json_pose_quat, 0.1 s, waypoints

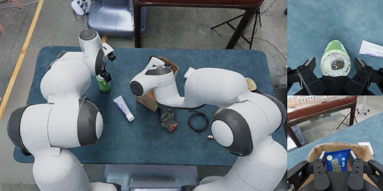R 642 -56 160, 71 -42 -57, -51 -86 0, 46. L 584 273 131, 0 0 -100, -69 -73 0, 80. Camera 31 53 1126, 41 0 -91, 3 -100 2
{"right": {"position": [0.642, -0.056, 0.160], "rotation": [0.121, 0.855, -0.234, 0.446], "gripper": 0.046}, "left": {"position": [0.584, 0.273, 0.131], "rotation": [0.001, 0.930, -0.369, -0.001], "gripper": 0.080}}

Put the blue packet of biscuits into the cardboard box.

{"right": {"position": [0.640, -0.056, 0.161], "rotation": [0.119, 0.858, -0.230, 0.444]}, "left": {"position": [0.583, 0.273, 0.132], "rotation": [0.002, 0.930, -0.368, -0.004]}}
